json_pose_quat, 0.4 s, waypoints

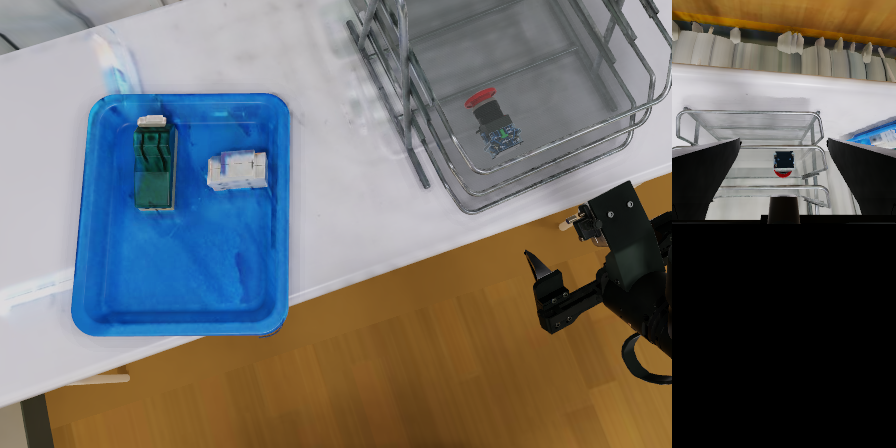R 325 -239 115, 70 11 -71, -15 99 1, 85. L 248 253 249, 99 0 -15, -1 100 -3, 86. Camera 278 34 749, 22 -7 -97, -32 -95 0
{"right": {"position": [0.325, -0.239, 0.115], "rotation": [0.381, -0.067, 0.921, 0.031], "gripper": 0.085}, "left": {"position": [0.248, 0.253, 0.249], "rotation": [0.652, -0.014, 0.758, -0.010], "gripper": 0.086}}

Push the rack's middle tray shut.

{"done": true}
